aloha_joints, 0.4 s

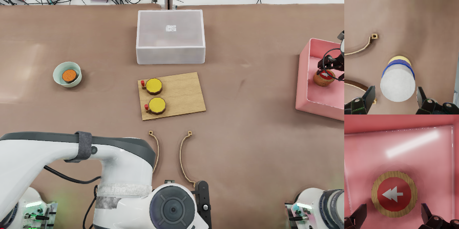R joints -24 22 6 -126 -4 148 5, 525 -685 53, -1 2 -100, -31 -95 -2, 84. L joints -64 9 -26 -128 5 135 -4, 3 -2 161, 0 1 -100, -100 -1 0, 66. Camera 19 -15 867, 37 1 -93, 0 -100 0
[-1.125, 0.159, -0.455, -2.239, 0.080, 2.361, -0.076, 0.78, -0.414, 0.386, 0.100, -2.206, -0.063, 2.587, 0.084, 0.99]

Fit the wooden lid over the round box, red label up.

[-1.125, 0.159, -0.455, -2.239, 0.080, 2.361, -0.076, 0.78, -0.414, 0.359, 0.100, -2.222, -0.064, 2.585, 0.086, 1.00]
